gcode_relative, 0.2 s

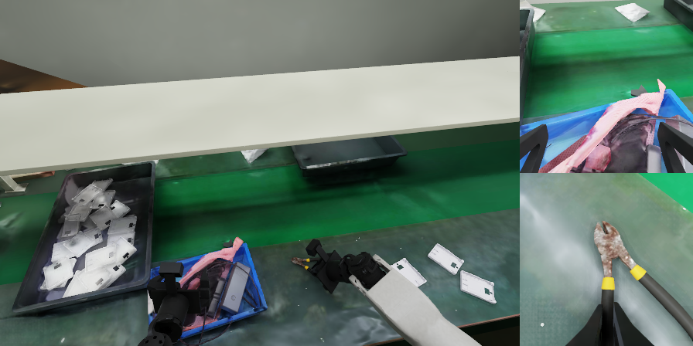R 517 -111 17, 37 45 -81, 76 -65 -1, 9. L 441 242 180, 92 -1 -38, -1 -100 0, 89. Base. Camera 156 60 808, 71 0 -70, -1 -100 0

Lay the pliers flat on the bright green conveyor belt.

T1 G91 G1 X-0.8 Y-2.2 Z10.4 A-0.6 B0.5 C-0.2 S0.0
